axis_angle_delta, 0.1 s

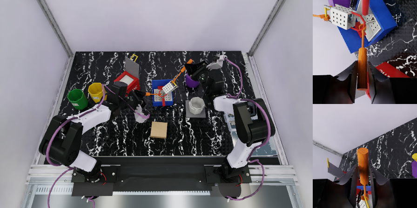R 482 -137 204, 94 34 0, 24 -64 -73, 16. L 360 87 123, 43 -72 -55, -32 44 -83, 16. Camera -176 11 952, 51 1 -86, 0 -100 -1

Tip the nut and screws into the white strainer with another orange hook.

right position: -0.3 0.7 0.3; rotation: -0.02 0.95 -0.32 0.8; gripper: 0.0
left position: 0.4 -0.3 -0.5; rotation: -0.38 -0.62 -0.69 0.6; gripper: 0.0
